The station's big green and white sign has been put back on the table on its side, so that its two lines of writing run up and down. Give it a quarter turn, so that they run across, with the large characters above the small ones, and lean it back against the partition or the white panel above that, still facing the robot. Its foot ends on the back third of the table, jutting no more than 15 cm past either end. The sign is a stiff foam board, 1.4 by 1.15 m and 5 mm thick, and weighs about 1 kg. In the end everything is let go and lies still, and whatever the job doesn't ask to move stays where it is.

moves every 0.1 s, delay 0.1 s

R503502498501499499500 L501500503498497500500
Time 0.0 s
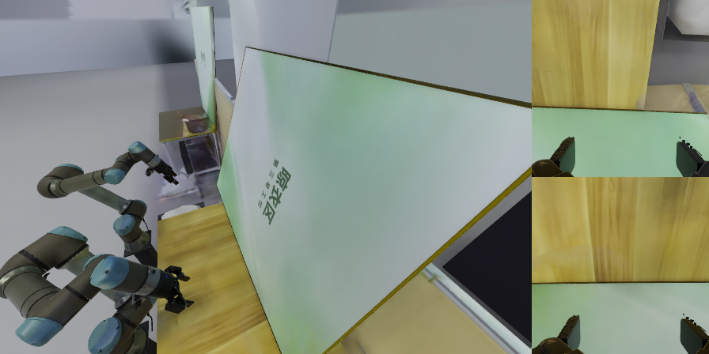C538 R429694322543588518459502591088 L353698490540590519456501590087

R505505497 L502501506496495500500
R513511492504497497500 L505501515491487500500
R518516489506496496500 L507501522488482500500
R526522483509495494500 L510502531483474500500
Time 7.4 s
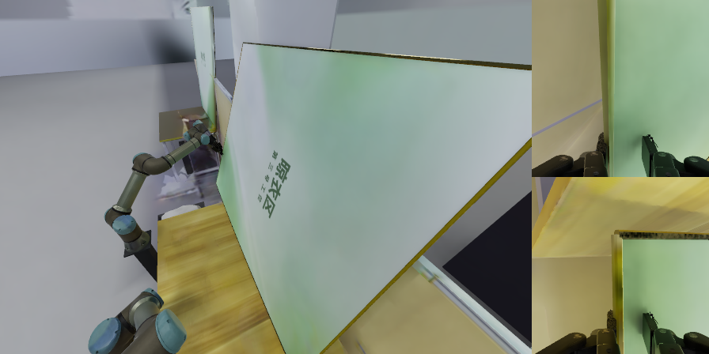C538 R537759283547524585416484551026 L402717602563573472485476404032

R505438509495498497490 L479506506495498497490
R504436510494497497490 L477508505495498497490
R503436511494498497490 L477510505495497497490
R502437513494498497490 L477508505495497497490
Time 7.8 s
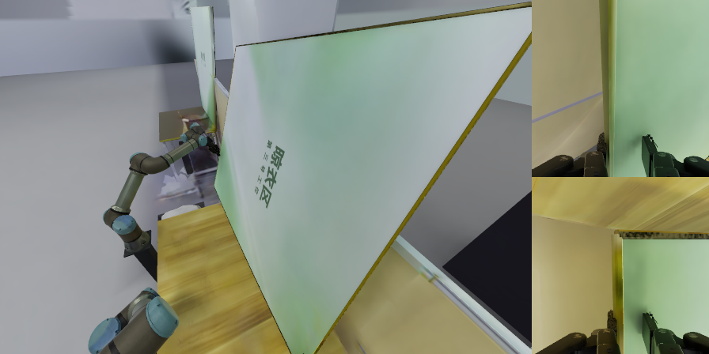C538 R539738286545529584414490549025 L394721603566569469487470405032

R501437515494498497490 L477508505495498497490
R500437516494498497490 L476508505495498497490
R499437517494498497490 L476509504495498497490
R499437518495498497490 L476510504495498497490
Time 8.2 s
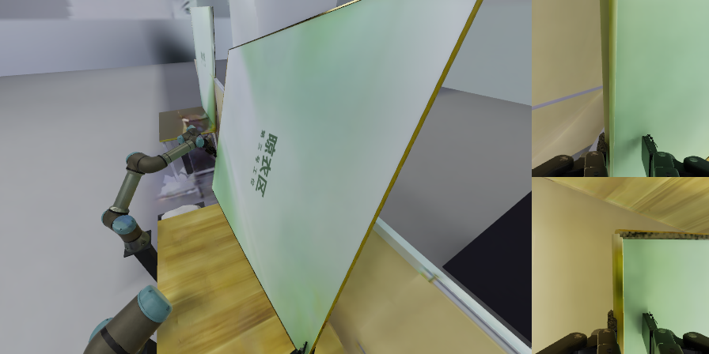C538 R539719291544532584412496548025 L387725605568565467489465407032

R498438519495498497490 L477509504495498497490
R496439521494498496490 L476510504495498497490
R495439522494498496490 L476511504495498497490
R494440524494498497490 L476512504495498497490
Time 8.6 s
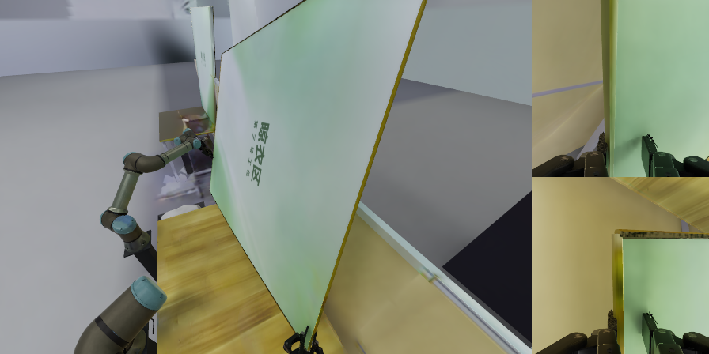C538 R538697297544536582411502546025 L378729607571560465490459409031

R494440524495498497490 L477512504495498497490
R495442527494498498490 L478515504495498497490
R496442529494498497490 L478516504494498498490
R496443532494498498490 L479516504494498498490
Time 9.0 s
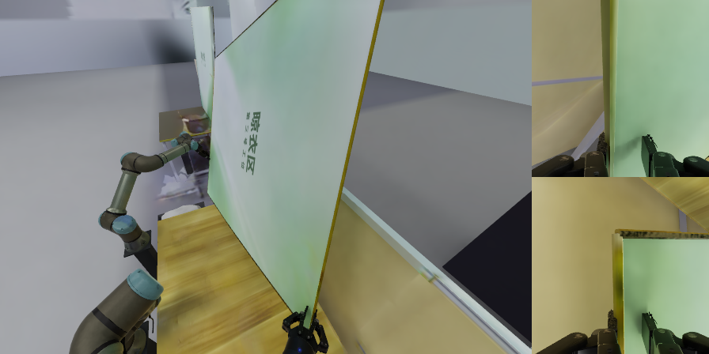C538 R536674307542541581410509543024 L369735608575555463491453412031

R495444533494498498490 L479516504494498498490
R495445534494497498490 L479516504494497498490
R496448535494497498490 L479517504494498498490
R495455534495498498490 L479518503494498498490
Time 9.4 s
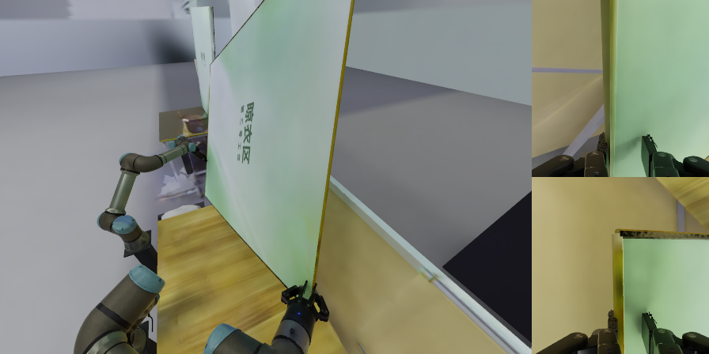C538 R535657317541546579409514540024 L362741609577551461492447415031

R494461533495498499490 L479519502495498498490
R493474527496499499490 L482519501496498499490
R493480523496498499490 L484520500496499499490
R493492515 L489516500
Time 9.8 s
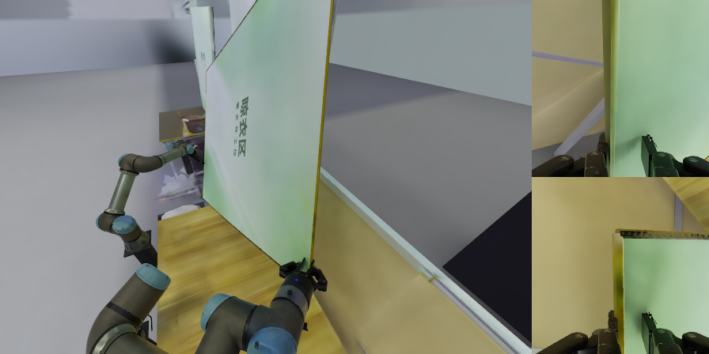C538 R533644328540550577409517537024 L354748610578547460493442419031

R493493511 L492513499
R496503504 L496508499
R496502503 L497507498
R496503502 L498505499
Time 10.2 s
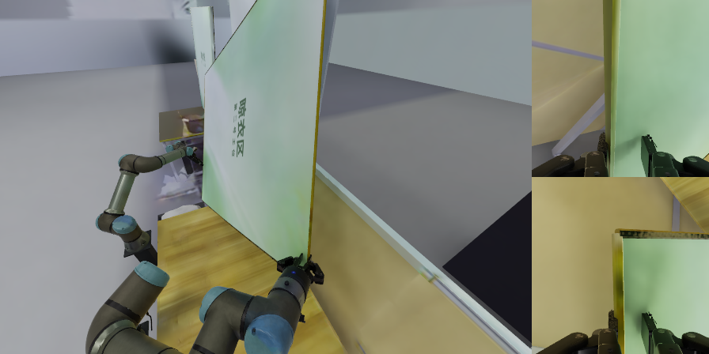C538 R531644331540551576408518536024 L351753610579546459493441420031

R496503501 L499505498
R496503501 L500504499
R496504501 L499506498
R497502501 L499504498
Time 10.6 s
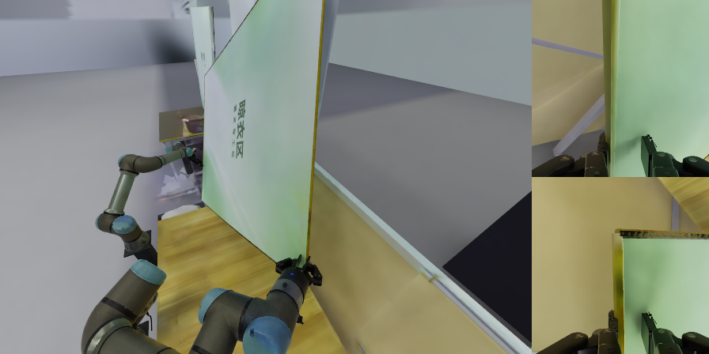C538 R530646330540551576408518536024 L351755610579546460493441419031

R498500501 L500504497
R499499501 L501503497
L501503497
L501503497
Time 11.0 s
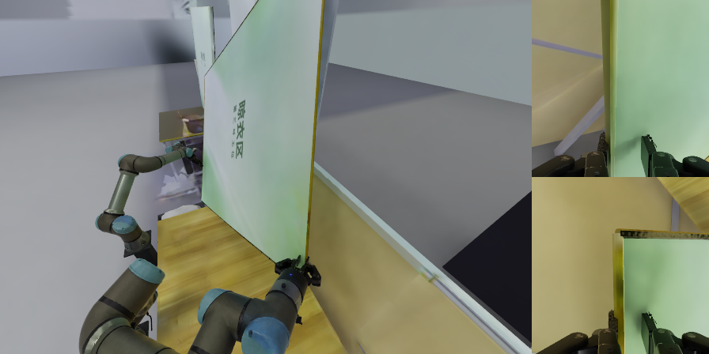C538 R530646330540551577408518536024 L350755610579546460493442419031

L501503497
L501503497
L501502497
L501502497
L501502497
L501502497
L501502497
L501502497
L501502497
L501502497499501500490
L501503497499503498490
L501503497499505497490
L501503497499505497490
L500500500500500500490
L500500500
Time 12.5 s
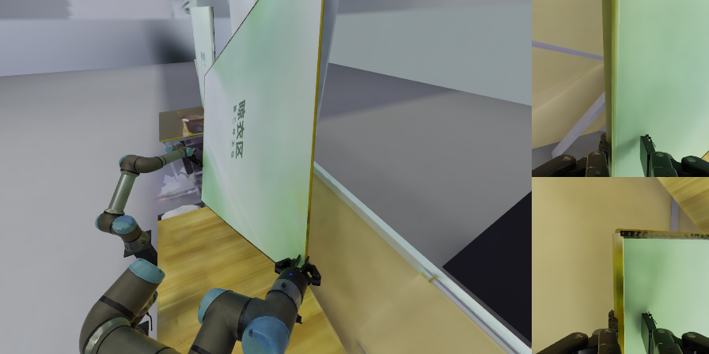C538 R530646331540551577408518536023 L350755610579544457489442419028

L503496505
R499498500500500500484 L503496500
R500499500499500500485 L504496500499499501473
R500500500499500500488 L504491502500500501474
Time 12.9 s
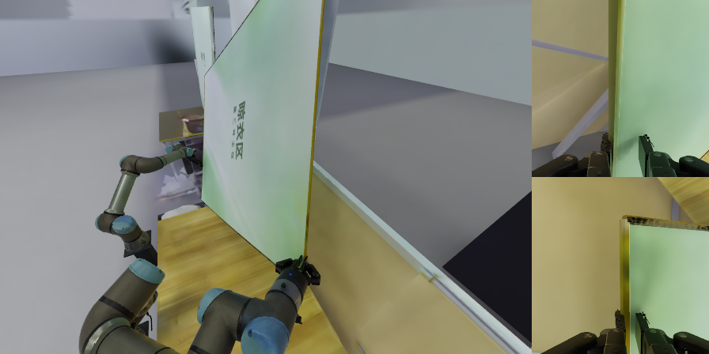C538 R530646330540551576408518536012 L349756612579544458490442419026

R500500501500500500488 L502495501500500500473
R501501502500500500488 L505494502
L505496502
R499498502 L505496501
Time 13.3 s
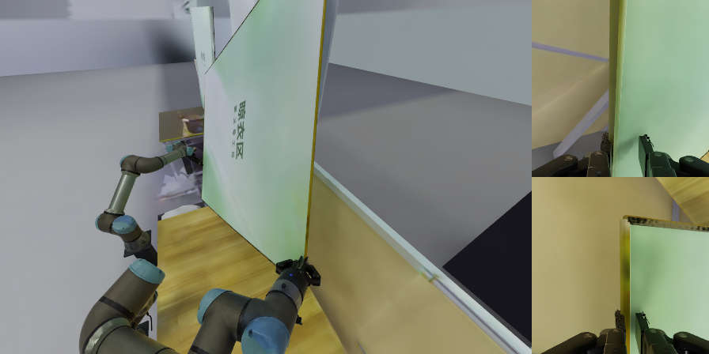C538 R530646330540551576409518536012 L350754613579545458490442419026

L503498499
L502498499
L502498499
L502497499
L502497499
L502497499
L502497499
L502498499
L501499499
L501500499
L501501499
R500500501500499500540 L500502499
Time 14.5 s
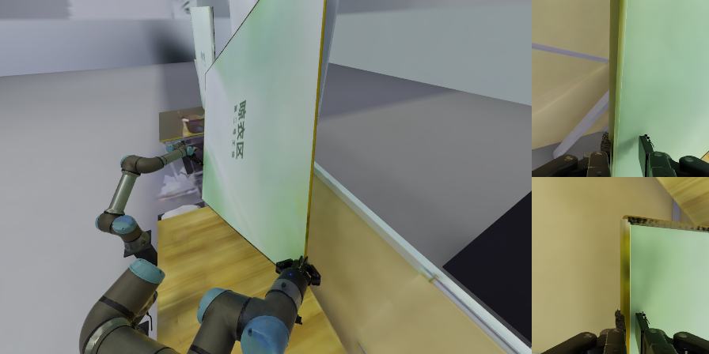C538 R530646330540551576409518536012 L350754613579545458490442419026

R500500501500499500540 L500502500
R500499501500500500540
R501501500501500500540
R500500500500500500540 L500502499500500500475
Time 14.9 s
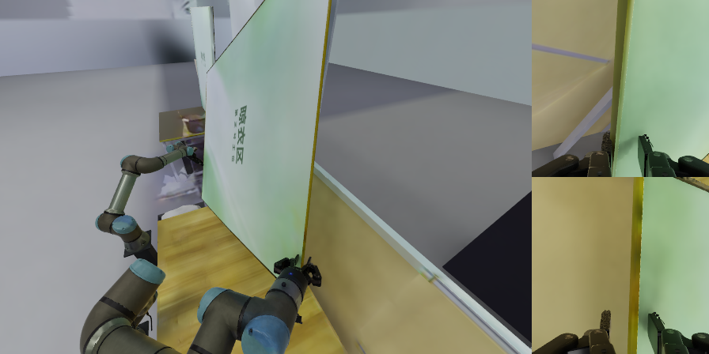C538 R530646331540551576408518536042 L351754613579545458490442419025

R499499500500500499532 L500502499500500500475
R500500499500500500519 L500502499500500500475
R500501500500500500506
hold
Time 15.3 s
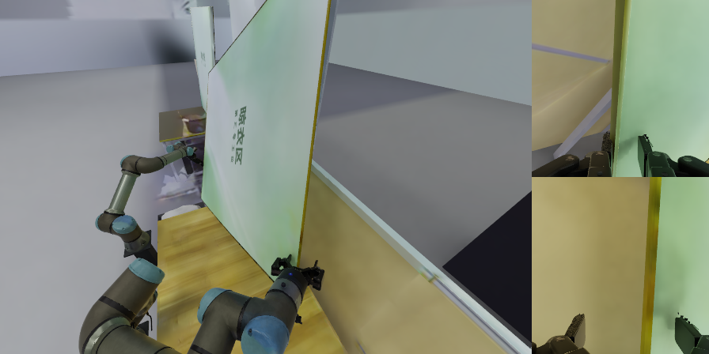C538 R530646331540551576408519536080 L351755613579544458490442419025

R501502499
hold
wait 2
R496496495
R493492490
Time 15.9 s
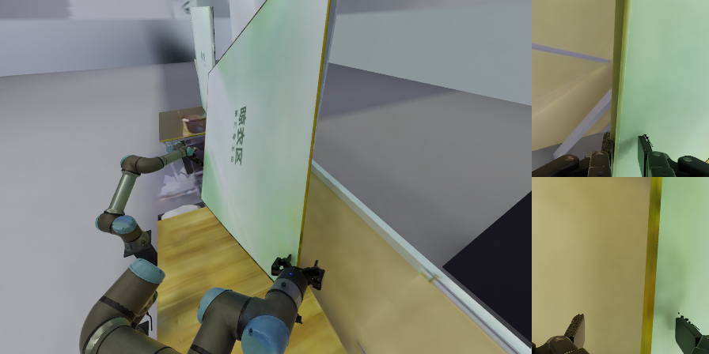C538 R530646330540551576408518535081 L351755613579544458490442419025

R477486481
R463482477
R444494491504501503500
R436507509507502507500
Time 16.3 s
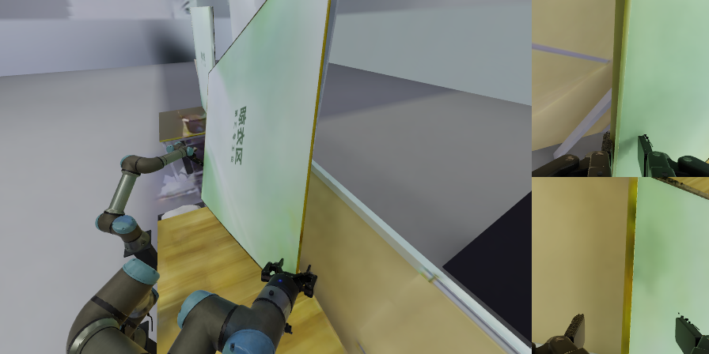C538 R520642324540551576408518536081 L351755613579544458490442419025

R434524530511503510500
R441528537511503511500
R447536545513504512500
R450537548512503512500
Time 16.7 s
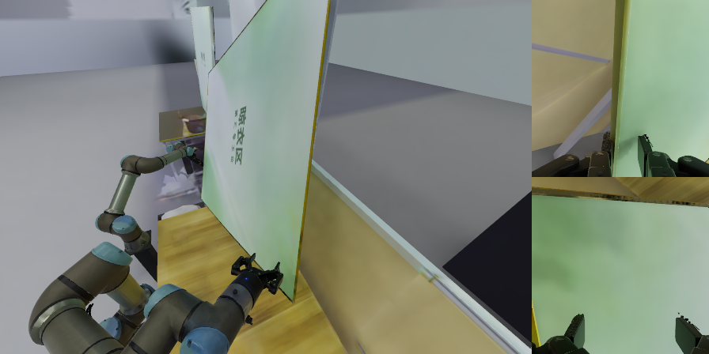C538 R495651335536545582409499541081 L351755613579544458490442419025

R453539550513504512500
R455539550512503512500
R456540551513503512500
R457541551512503511500
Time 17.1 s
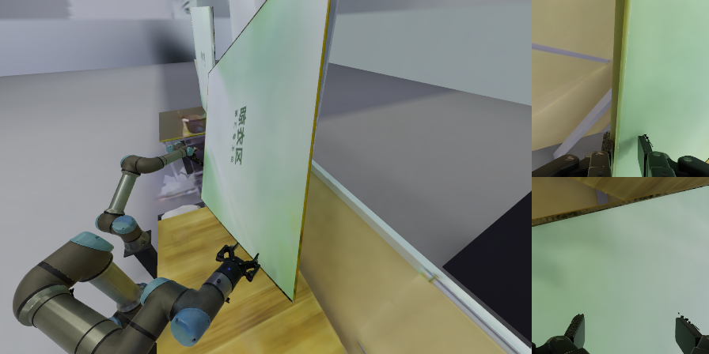C538 R478666353533537587412478543081 L351755613579544458490442419025

R459540551512503511500
R460539550511503511500
R464536545510502510500
R467534541509502509500
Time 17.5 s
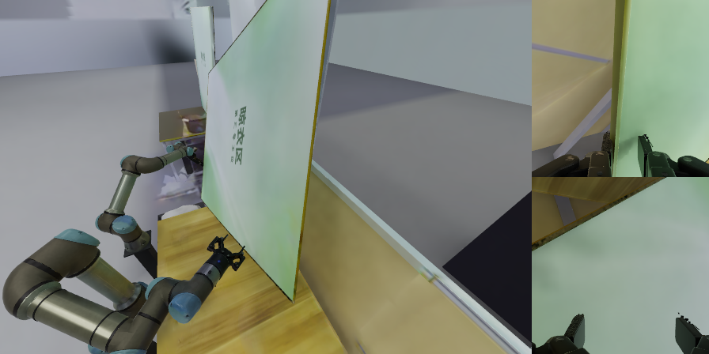C538 R465679369532530590417463542081 L351755613579544458490442419025

R472530536508502508500
R473528535508502507500
R476528533507502507500
R476528533507502507500
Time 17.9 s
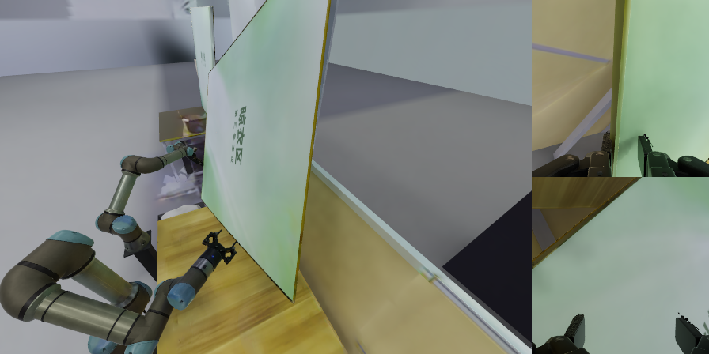C538 R453690384532523592423450540081 L351755613579544458490442419025

R476529533506502507500
R475529534507502507500
R474532536507502508500
R473533538508502508500
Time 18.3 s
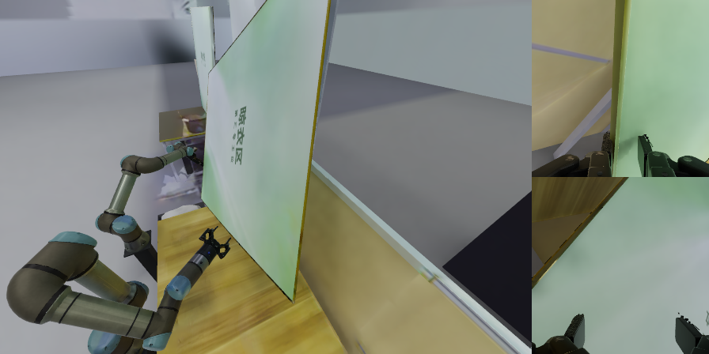C538 R445699394533519592428441538081 L351755613579544458490442419025

R469537543508502509500
R467540546509502509500
R464544551509502510500
R464545552509502509500
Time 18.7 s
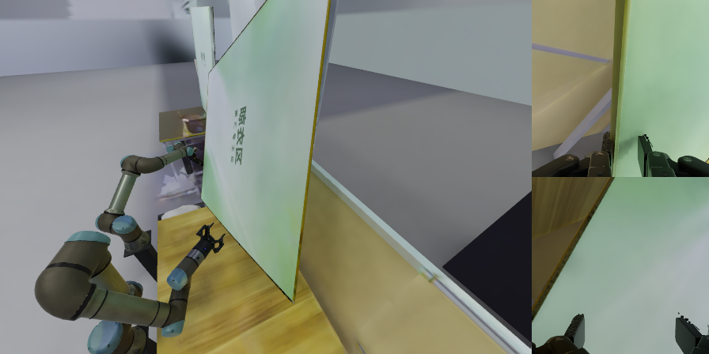C538 R434712410534513593436430533081 L351755613579544458490442419025

R463546553509502509500
R464546553509503509500
R465546553508502509500
R466546554508502508500
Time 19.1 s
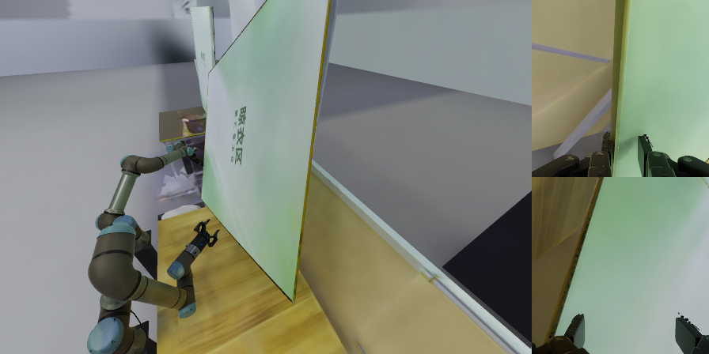C538 R419731431536505593447419525081 L351755613579544458490442419025

R467547554507502507500
R468548555506502506500
R473544550504501504500
R478541545503500503500
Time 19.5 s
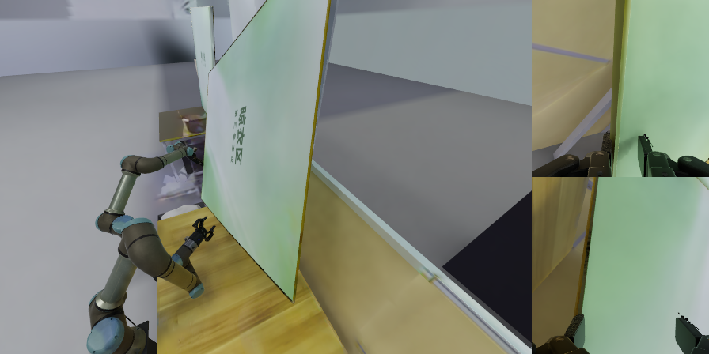C538 R407748451538501593454414520081 L351755613579544458490442419025

R487529532
R492521522
R498509509
R498505504
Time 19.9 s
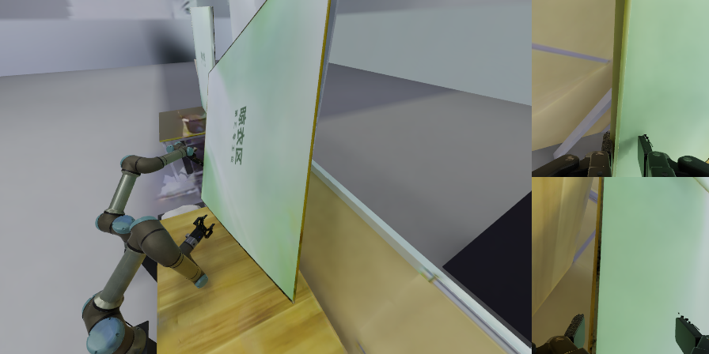C538 R404756460538500593455413518081 L351755613579544458490442419025

hold
hold
R509498504498501502500
R519495507498502503500
R531493514498502503500
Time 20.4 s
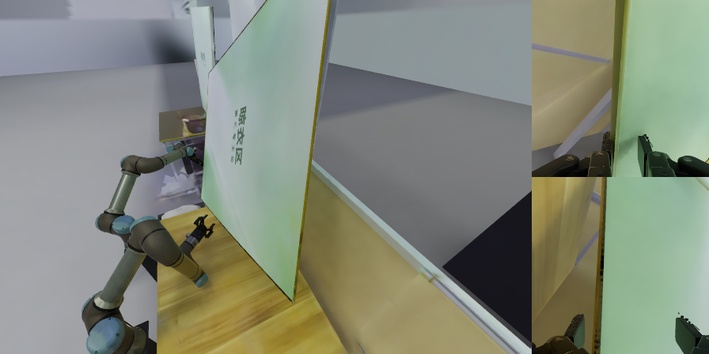C538 R405756461538502592456412520081 L351755613579544458490442419025

R535496519
R527498516
R517500509
R507501503500501501460
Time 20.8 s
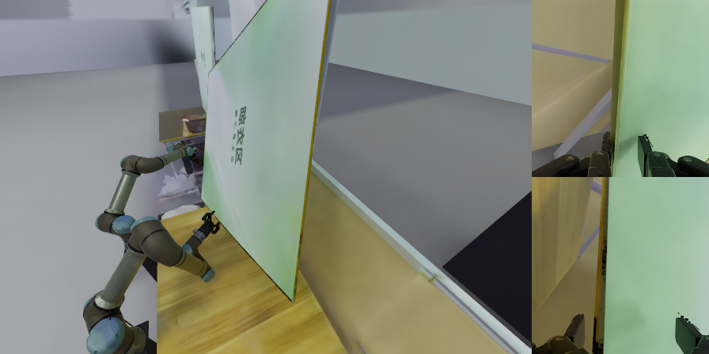C538 R416754466539504592458412521081 L351755613579544458490442419025

R505501504500501500460
R502502503500501500460
R500501502500500500460
R498500500500499500460
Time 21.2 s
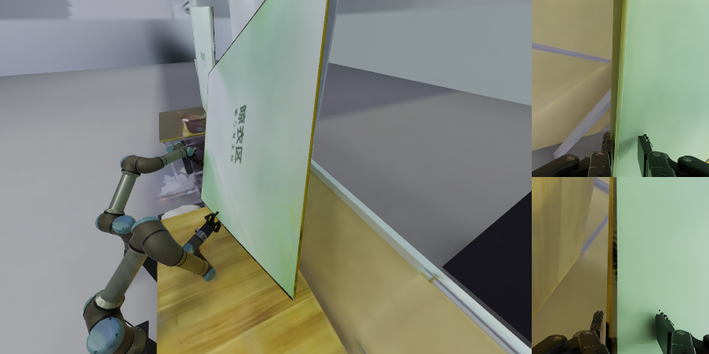C538 R418755467541504591459412522045 L350755613579544458490442419024

R499500499500499500460
R499500499500499500462
R499500499500500500462
R500500500500500500462
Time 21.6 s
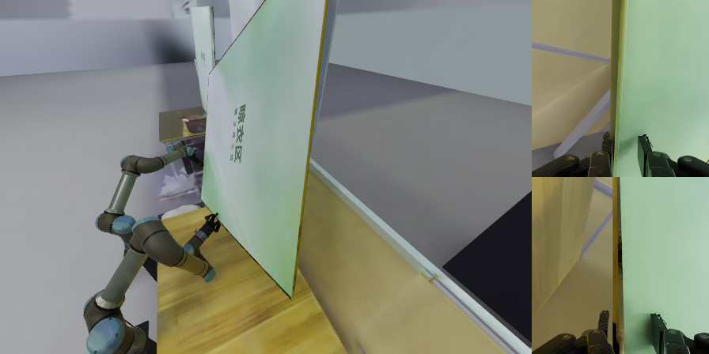C538 R418755467540504592459412522039 L350755613579545458490442419024

hold
hold
hold
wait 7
L499499500500500500540
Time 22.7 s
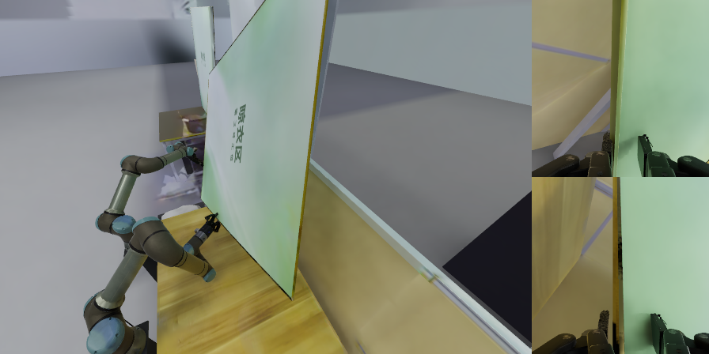C538 R418755467540504592459412522039 L351755613579545458490442419024

L499499500500500500540
L500499500500500500540
L502498499501500500533
L505497497501500500520
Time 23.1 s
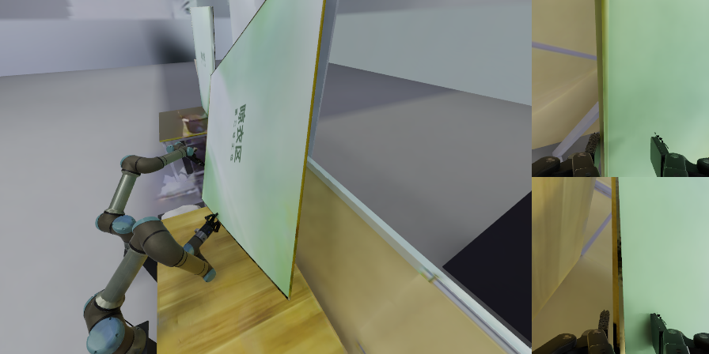C538 R418755467540504592459412522038 L351755613579545458490442419060

L507496494500500500508
L507497495
L506497495
L504499497500500500460
